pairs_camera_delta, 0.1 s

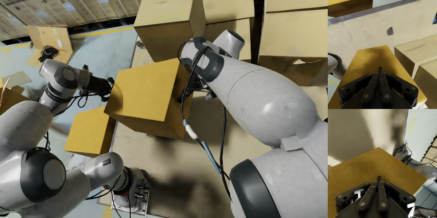R 73 -39 844, -43 55 72, -49 52 -70, 0. L -224 -77 970, 71 25 66, 26 -96 9, 0. Camera 1038, -32 -39 -86

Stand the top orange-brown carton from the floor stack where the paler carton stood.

R: position x=-9 y=-9 z=-28 rotation rx=+2.1 ry=-4.4 rz=-0.9 grip=-1 | L: position x=+52 y=-7 z=-33 rotation rx=-2.0 ry=+2.8 rz=-1.0 grip=-1
